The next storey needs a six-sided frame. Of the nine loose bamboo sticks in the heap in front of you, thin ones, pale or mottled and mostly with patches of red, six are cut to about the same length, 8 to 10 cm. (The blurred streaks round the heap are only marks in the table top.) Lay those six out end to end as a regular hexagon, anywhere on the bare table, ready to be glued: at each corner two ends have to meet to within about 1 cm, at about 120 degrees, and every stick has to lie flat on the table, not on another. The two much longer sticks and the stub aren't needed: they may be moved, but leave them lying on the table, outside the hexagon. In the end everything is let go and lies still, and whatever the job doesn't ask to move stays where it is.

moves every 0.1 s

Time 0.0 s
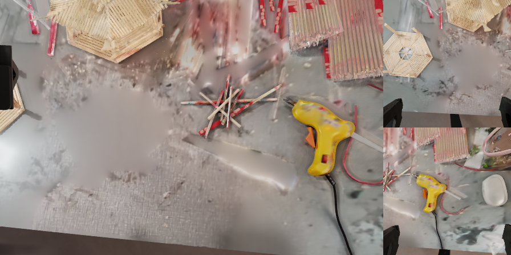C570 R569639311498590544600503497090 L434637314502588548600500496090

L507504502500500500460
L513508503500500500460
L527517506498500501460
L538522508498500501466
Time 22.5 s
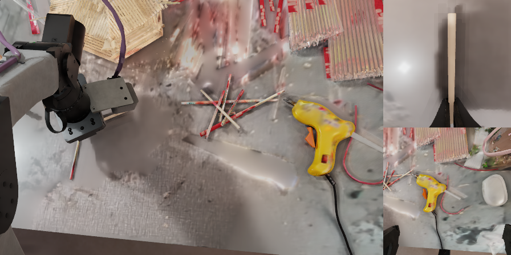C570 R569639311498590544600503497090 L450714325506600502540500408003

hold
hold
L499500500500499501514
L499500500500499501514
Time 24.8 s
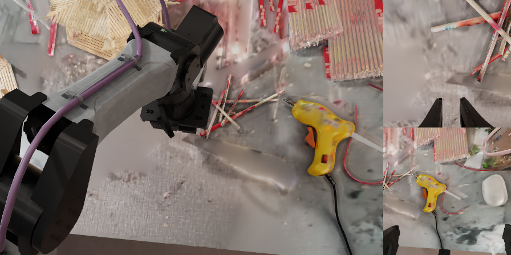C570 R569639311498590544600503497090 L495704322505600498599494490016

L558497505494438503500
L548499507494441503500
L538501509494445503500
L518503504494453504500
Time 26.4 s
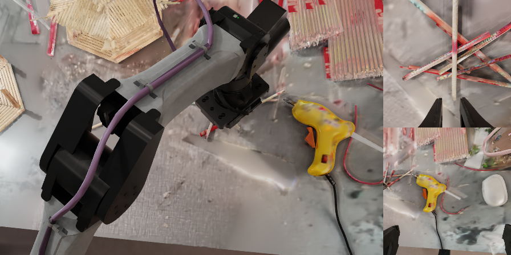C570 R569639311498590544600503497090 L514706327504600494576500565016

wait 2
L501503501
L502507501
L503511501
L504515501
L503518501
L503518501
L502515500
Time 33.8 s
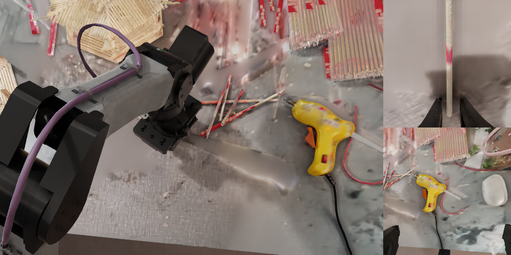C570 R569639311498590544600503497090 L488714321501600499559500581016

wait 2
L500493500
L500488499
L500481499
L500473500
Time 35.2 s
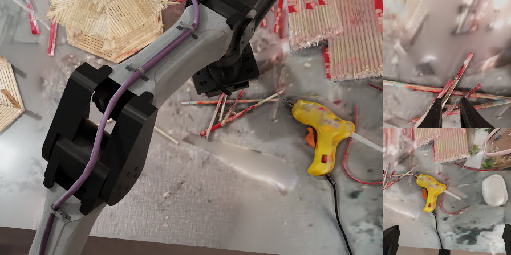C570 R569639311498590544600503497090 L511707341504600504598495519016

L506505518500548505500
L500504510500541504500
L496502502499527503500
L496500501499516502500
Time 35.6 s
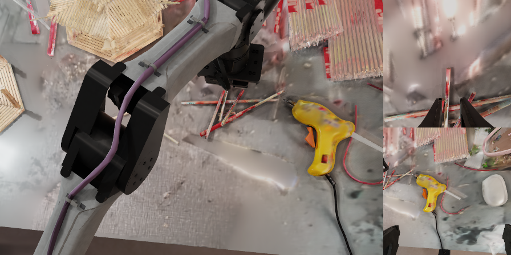C570 R569639311498590544600503497090 L513709344502600503598498482016

L498498502500508501500
L499497503500504500500
L499497503
L499497503
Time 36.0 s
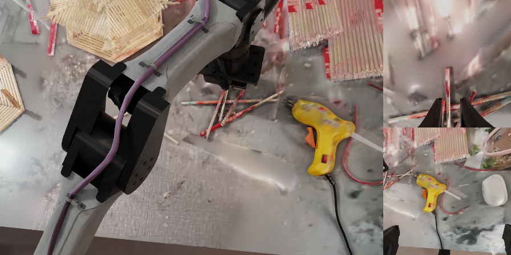C570 R569639311498590544600503497090 L513708344502600502597498477016

L499498502
L498499501
L498500501
L498500501
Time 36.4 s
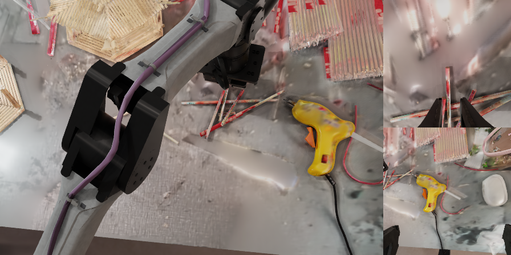C570 R569639311498590544600503497090 L512708344502600502597499476016

hold
hold
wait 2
L501504501
L501508501
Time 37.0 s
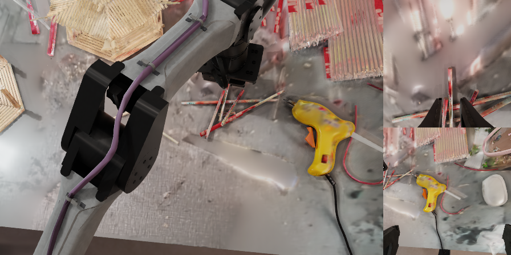C570 R569639311498590544600503497090 L512708344502600502597499476016

L501512502
L501514503
L501515503
L501514502
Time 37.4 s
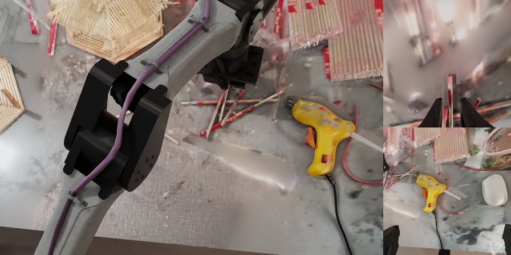C570 R569639311498590544600503497090 L512711345502600502597499477016

L500512501
L500511500
L500509500
L499507500
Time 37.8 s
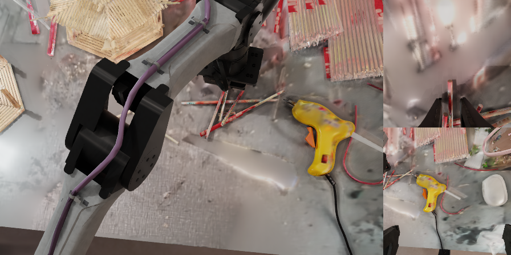C570 R569639311498590544600503497090 L512713345502600503597499477016

L499506500
L499506499
L499506499
L499505499
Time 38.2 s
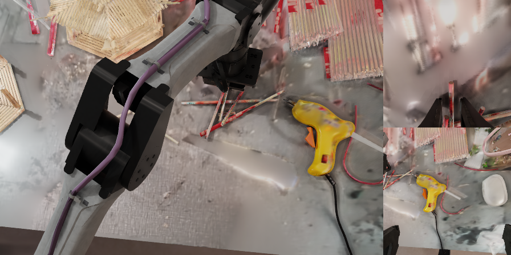C570 R569639311498590544600503497090 L512714345502600502597499477016

L500503500
hold
hold
hold
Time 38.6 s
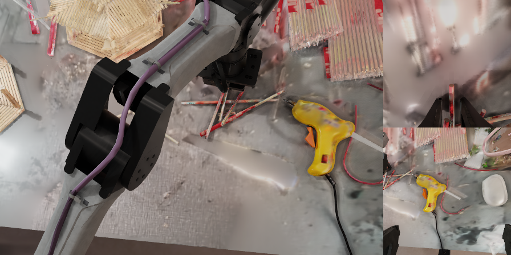C570 R569639311498590544600503497090 L512714345502600503597498477016

hold
L500500499500500500484
L500500499500500500484
hold
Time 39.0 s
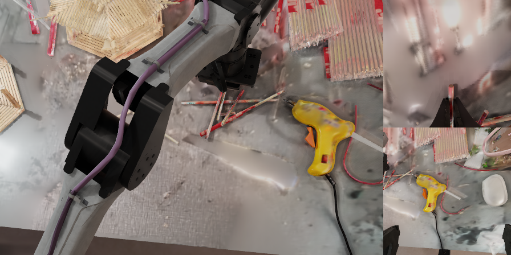C570 R569639311498590544600503497090 L512714346502600503597499477003

L501500498
L501500498
L501500498
L501493498
L501486498
L501477498
L501468498
L494462484501507499497
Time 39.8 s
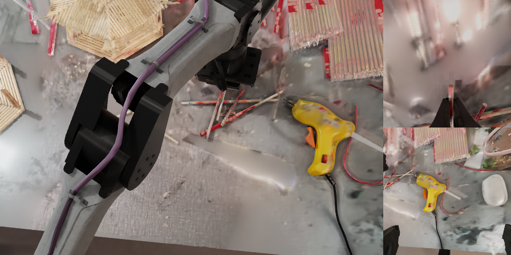C570 R569639311498590544600503497090 L511712345501600501597499476003

L486460470502515498497
L473463446503523498497
L472460441507529494497
L473465441510534491497
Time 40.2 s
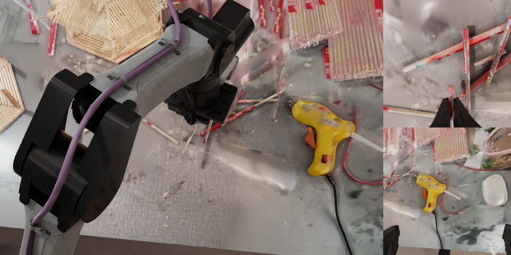C570 R569639311498590544600503497090 L497707324498600495591500458003

L476473445511537490497
L478485445511539490497
L478493442510540491497
L483499452510539491497
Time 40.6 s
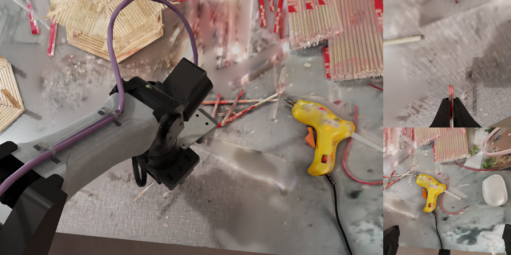C570 R569639311498590544600503497090 L484706300502600498570497429003

L489503464511537491497
L500505485510531491497
L507506497509526492497
L513499507508518493497
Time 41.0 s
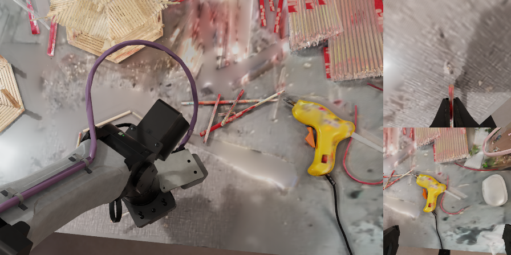C570 R569639311498590544600503497090 L479710291506600501547498412003

L513495509507511494497
L511493507505506495497
L509493505504504496497
L507493503503502496497
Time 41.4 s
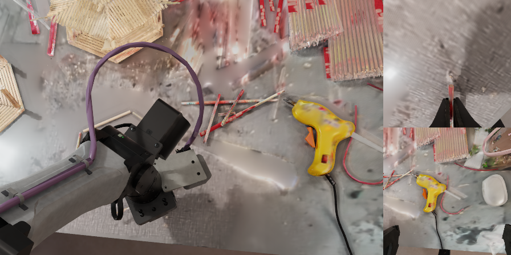C570 R569639311498590544600503497090 L481710293508600504542500409003

L507493502502502497497
L506493501502501497497
L505494501502501497497
L503495502
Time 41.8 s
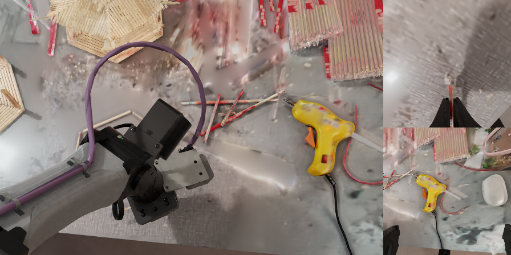C570 R569639311498590544600503497090 L482709293511599505540500408003

L501498501
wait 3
L499506499499501501497
L498511499
L499515500
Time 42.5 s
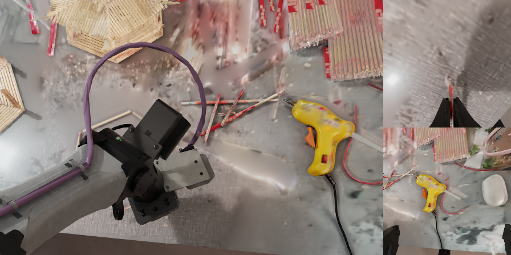C570 R569639311498590544600503497090 L482709293512599506539501408003

L500518499
L501515500
L501511501
L501507501
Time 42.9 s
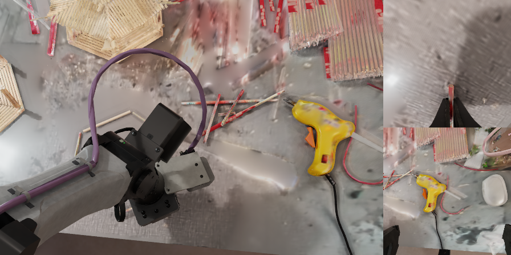C570 R569639311498590544600503497090 L482712293512599506539501408003

L500506500
L499506499
L498506498
L498505498
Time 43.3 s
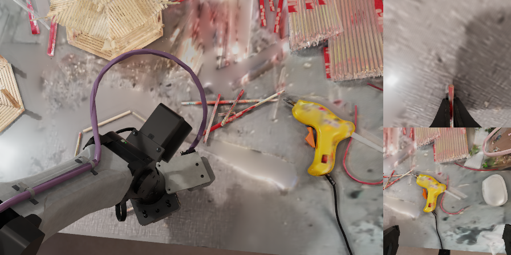C570 R569639311498590544600503497090 L482713294512599505539501408003

L499502499
L500501499500501500514
L500500500500501500513
L500500500500501500510
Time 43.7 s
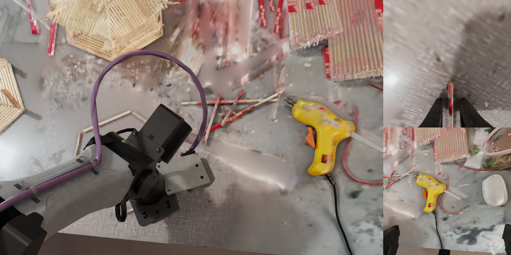C570 R569639311498590544600503497090 L482714293511599505539500408015

hold
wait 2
L500494500
L500489500
L500482500
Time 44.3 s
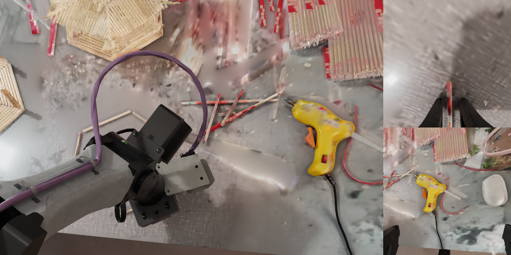C570 R569639311498590544600503497090 L482714293511599504538500408015

L501474501
L510469516500491500496
L518469529498482501500
L528476547496471502500
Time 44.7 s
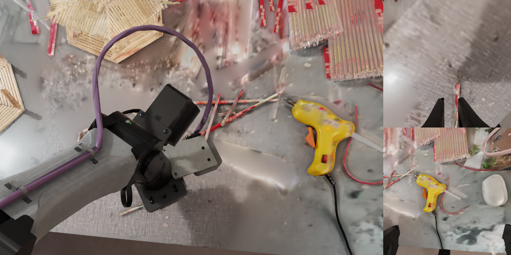C570 R569639311498590544600503497090 L487705300512599505545500411012

L530487554493464505500
L530496557491458507500
L529499557491455508500
L523501548493454508500
